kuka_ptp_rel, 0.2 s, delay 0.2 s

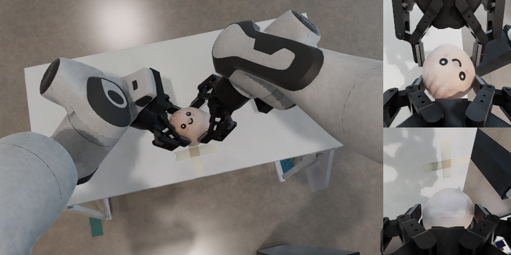R joints 15 13 0 -133 56 125 24, 433 1 131, -23 64 -73, -95 0 30, 85. L joints 34 16 -45 -136 -43 131 62, 432 38 132, -22 -64 -73, -96 0 29, 72. Camera 201 65 1002, 25 -5 -97, -22 -98 0

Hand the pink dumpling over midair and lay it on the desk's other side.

R: PTP_REL {A1 0.02, A2 -0.16, A3 -0.01, A4 -0.07, A5 -0.04, A6 0.02, A7 -0.01}
R: GRIP(40.8)
L: PTP_REL {A1 0.08, A2 0.03, A3 -0.05, A4 0.01, A5 0.02, A6 0.00, A7 -0.02}
L: GRIP(32.3)
